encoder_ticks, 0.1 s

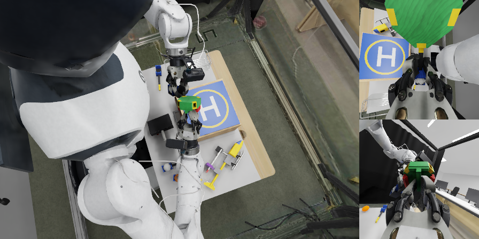R joints -54 -37 1 -97 -66 14 -75, 251 -53 381, 21 75 63, 82 -48 30, 10. L joints 21 -31 -8 -124 9 -28 -41, 241 33 340, -19 -74 -65, -96 0 28, 10. Camera 145 -257 1072, 8 25 -96, 95 -32 0
1433,1622,2063,939,1301,2202,1200,10,2286,1698,1963,642,2148,1734,1583,10

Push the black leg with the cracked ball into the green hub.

1433,1622,2063,939,1301,2202,1200,0,2279,1688,1959,641,2137,1741,1576,0
